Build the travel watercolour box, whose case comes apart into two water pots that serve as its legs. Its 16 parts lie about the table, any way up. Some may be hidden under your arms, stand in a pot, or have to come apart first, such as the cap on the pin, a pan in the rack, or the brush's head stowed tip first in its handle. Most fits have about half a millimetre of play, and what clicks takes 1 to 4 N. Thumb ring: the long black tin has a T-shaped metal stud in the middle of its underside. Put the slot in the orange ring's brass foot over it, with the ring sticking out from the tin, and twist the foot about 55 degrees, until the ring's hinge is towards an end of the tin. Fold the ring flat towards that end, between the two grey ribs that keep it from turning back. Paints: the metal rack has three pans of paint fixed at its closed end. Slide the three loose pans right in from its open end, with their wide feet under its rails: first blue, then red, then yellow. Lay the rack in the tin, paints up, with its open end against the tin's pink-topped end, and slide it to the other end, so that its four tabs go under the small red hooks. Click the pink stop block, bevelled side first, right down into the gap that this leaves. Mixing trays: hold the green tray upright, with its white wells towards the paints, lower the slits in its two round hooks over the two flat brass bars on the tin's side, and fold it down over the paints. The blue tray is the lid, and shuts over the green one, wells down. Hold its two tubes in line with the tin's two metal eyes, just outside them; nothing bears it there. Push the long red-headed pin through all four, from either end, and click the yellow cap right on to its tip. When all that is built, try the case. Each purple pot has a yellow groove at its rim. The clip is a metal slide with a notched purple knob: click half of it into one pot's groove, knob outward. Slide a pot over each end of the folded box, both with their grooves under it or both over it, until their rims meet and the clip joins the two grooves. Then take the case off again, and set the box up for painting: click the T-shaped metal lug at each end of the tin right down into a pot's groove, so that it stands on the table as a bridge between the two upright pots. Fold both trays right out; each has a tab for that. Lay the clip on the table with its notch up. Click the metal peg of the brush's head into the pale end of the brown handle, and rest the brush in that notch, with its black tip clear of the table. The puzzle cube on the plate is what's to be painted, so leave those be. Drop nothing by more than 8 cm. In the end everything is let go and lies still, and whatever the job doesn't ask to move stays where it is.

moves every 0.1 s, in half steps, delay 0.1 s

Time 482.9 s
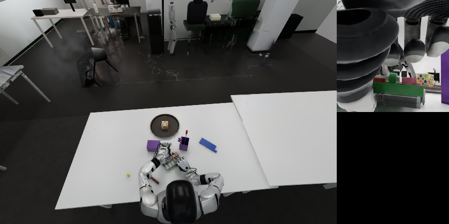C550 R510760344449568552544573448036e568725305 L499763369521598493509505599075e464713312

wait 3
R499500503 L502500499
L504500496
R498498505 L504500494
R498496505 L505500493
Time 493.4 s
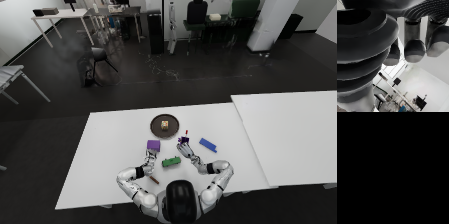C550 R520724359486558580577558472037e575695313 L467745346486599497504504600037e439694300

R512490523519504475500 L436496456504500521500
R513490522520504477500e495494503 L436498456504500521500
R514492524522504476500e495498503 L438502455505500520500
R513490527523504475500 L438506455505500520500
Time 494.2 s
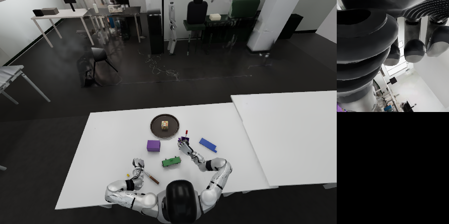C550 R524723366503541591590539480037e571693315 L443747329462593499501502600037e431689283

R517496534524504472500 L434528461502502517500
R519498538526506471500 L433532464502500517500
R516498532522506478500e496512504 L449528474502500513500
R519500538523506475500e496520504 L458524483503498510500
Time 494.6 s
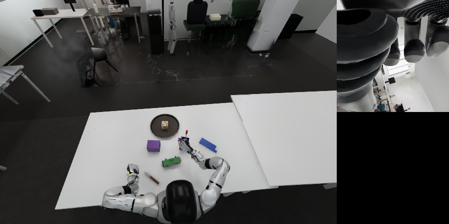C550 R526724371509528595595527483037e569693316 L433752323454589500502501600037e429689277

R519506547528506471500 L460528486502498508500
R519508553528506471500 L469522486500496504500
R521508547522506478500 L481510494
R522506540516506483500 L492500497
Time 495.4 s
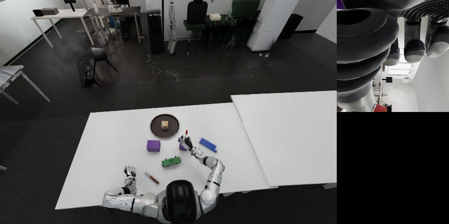C550 R530730381515507599599507485037e565702318 L428756321451587501502500600037e429691277

R513494527506506499500 L495500498
R513494527506508499500 L496500497
R512490525506508499500
R512490519504506500500
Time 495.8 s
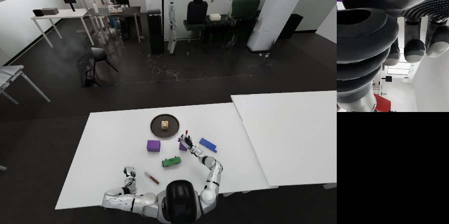C550 R530732384516505599599506484037e563704318 L427756321451587501502500600037e429691277

R511488513504504500500
R509488509
R509488509503506501500
R510488511503506501500
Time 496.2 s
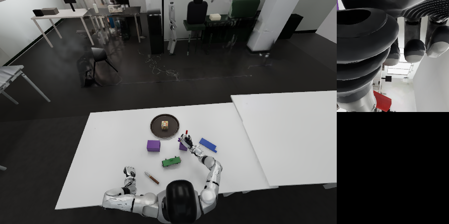C550 R531732385516505599599505484037e563705319 L427756321451587500501500600037e429691276

R507490510
R504490507
R499494503
R498496501
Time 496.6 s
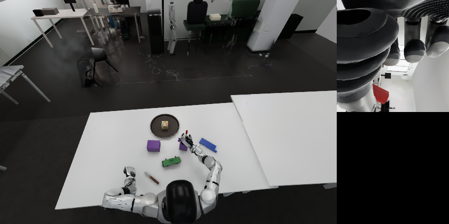C550 R532731386518504598598506482037e562705319 L427756321451587500501500600037e429691276

hold
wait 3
R502502508 L496508500
R502506517 L492514502
R507506523 L489520501
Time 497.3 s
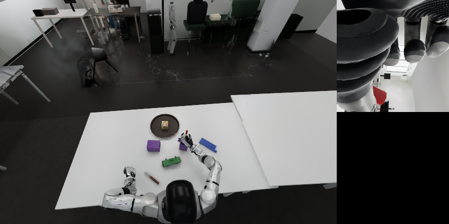C550 R531730387517503598598506482037e562705319 L426757320451587501502500600037e429691277

R510508524 L490522503
R512504523 L490522503
R512504521 L490520503
R511504513 L494512501
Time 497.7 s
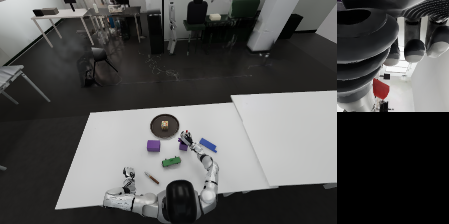C550 R532731391517503598598506483037e559708319 L424760321450587501502500600037e429693278

R510506506 L498506501
R507506501499502498462 L503502501499498498462
R504508500497502499462 L502502499497498499462
R504508498497500499490 L502502499497498499490
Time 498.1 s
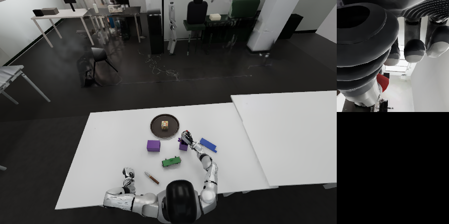C550 R532730392518503598598506482013e558709319 L424761321450587501502500600013e429694278

R504508498497500499490 L503502501500500500490
R504506498499500498490 L503502501500500500490
R504496498 L500490500
R504484498 L499480498
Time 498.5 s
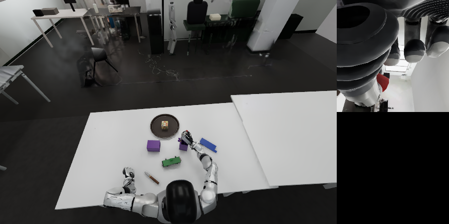C550 R533730392518503598598506482014e558709319 L424761321450587500501500600013e429694278

R499474498 L504474498
R492468497 L506472499
R492478497 L506482499
R492490497 L506492499
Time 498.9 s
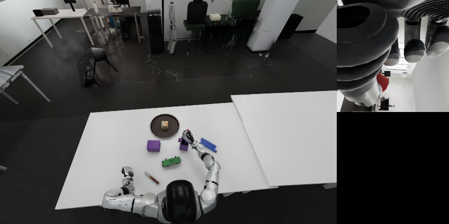C550 R534727392519504598598506480014e560705319 L423757321450587500500500600013e429691276

R493494499 L504500500
R494492501
R494492501
R494492501
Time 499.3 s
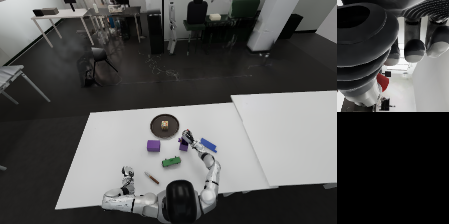C550 R534727392519505598598506481014e561705319 L424756321450587500500501600013e429690275

R496492500
R498494501
hold
hold
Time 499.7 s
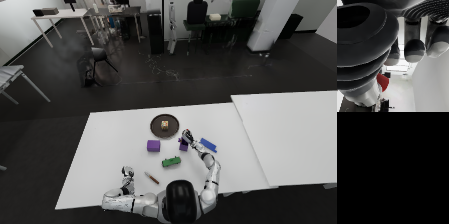C550 R533726392518504598598506482014e561704320 L424756321450587500501500600013e429690275

hold
R501480502
R503462505
R503454505
R502458504
R504456503
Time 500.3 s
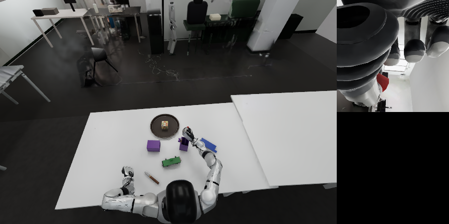C550 R534718393518502598598506482014e562699320 L424756321450587500501500600013e429690275

R502456504
R503458505
R503458505
R505454506
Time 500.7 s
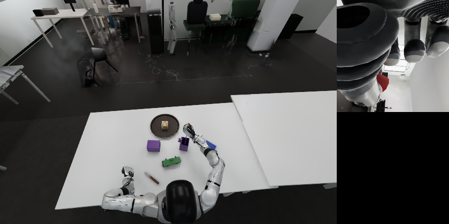C550 R534709394518502598598505482014e564692319 L424756321450587500501500600013e429690275

R505452506496500504490
R496464493490494503490
R488476479486488498490
R472500456479478493490
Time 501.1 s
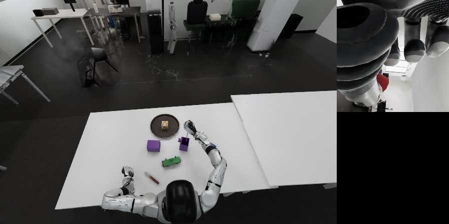C550 R535700394516503599599504484014e565686317 L424756321450587500501500600013e429690275

R459520440474470488490
R455536431471464486490
R451540428470464484490
R467532452479476488490
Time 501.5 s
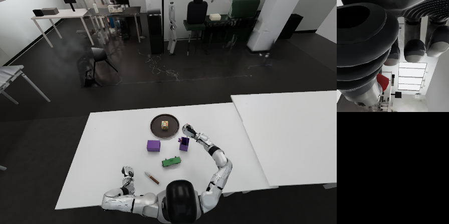C550 R529701385500516599600496500014e568679314 L424756321450587500501500600013e429690275

R467532452479476490490
R464536444479472488490
R471528454482478491490
R472532452479476490490
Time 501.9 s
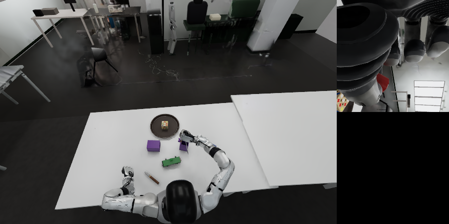C550 R523705376487528595598490516014e570677312 L424756321450587500501500600013e429690275

R466534445479474488490
R472528453481478489490
R471534450481478489490e503504501
R465538444479474488490e499504503
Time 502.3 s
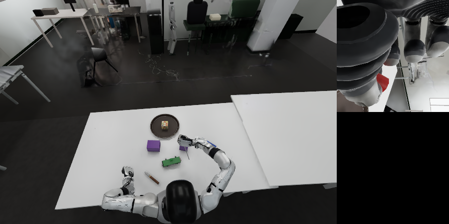C550 R519710368477539589594486530014e569675311 L424756321450587500501500600013e429690275

R466528450482476491490
R466532450480476492490
R463534443479472490490
R467528452482476491490
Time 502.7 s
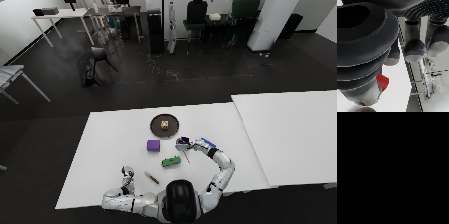C550 R514715360468550581588485544014e569675311 L424756321450587500501500600013e429690275

R468532449482476491490
R466538445479474490490
R471534450480478492490
R472538449479478490490
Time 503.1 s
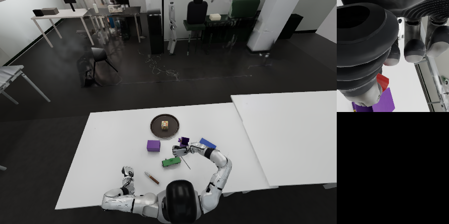C550 R508721351460560570579484559014e565675313 L424756321450587500501500600013e429690275

R470544444477476489490
R472540449479478490490
R472540449479478490490
R469544446478476491490
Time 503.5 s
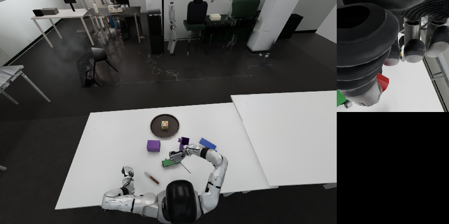C550 R504727343456569557569486571014e561676316 L424756321450587500501500600013e429690275

R472540452480480492490
R472540453480480492490
R470546448480478492490
R472544452480480492490e469534518
